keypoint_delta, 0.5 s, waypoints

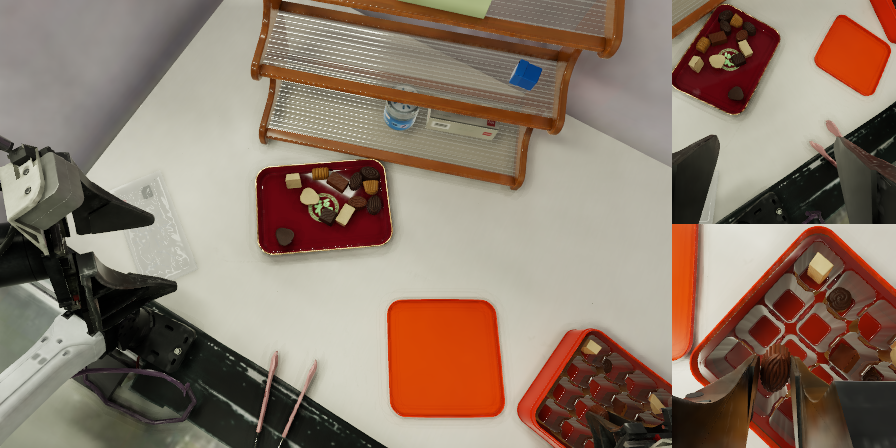R 377 656 -98, -4 63 77, 100 1 4, 22. L -193 442 96, 84 44 33, 46 -24 -86, 86. Camera 761, 0 96 27, 100 0 0

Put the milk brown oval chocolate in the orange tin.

R514503494496487507484487509 L500500500500500500500500500
